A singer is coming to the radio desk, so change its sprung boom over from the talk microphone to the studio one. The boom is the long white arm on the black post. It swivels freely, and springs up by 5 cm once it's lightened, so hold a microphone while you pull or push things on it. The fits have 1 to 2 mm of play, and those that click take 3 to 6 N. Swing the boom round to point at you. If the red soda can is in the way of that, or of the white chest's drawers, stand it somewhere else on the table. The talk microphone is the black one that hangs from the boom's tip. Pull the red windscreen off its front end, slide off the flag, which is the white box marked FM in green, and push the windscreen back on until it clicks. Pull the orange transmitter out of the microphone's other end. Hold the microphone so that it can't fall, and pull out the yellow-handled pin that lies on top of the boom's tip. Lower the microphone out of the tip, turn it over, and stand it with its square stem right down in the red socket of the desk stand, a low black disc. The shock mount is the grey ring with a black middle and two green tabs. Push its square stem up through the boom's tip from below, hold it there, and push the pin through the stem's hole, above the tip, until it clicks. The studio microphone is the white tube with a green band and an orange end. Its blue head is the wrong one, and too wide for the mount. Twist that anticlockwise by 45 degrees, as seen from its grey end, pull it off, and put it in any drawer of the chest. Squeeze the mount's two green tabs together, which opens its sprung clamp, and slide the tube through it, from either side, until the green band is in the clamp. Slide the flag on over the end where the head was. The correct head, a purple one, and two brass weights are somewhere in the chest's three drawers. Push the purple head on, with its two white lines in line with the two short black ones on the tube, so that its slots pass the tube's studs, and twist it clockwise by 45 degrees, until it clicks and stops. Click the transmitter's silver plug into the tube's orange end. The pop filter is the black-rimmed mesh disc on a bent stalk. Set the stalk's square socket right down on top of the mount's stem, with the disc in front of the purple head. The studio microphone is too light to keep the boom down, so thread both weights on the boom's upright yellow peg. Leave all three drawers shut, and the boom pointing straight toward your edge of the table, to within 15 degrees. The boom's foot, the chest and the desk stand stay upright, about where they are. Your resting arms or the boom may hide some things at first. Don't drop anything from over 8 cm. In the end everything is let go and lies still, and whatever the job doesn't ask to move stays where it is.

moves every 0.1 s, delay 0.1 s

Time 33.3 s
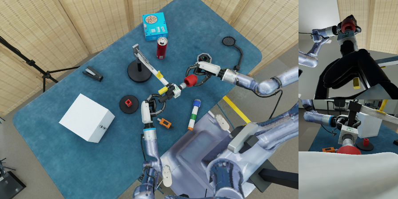C573 R553690332419522445443492581053e664640327 L517689307579468552443491581027e497650210

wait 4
R502510502501499500490
R504518505503498501490
R500536503507495502490
R492549499511493503490
R485551490511492502490
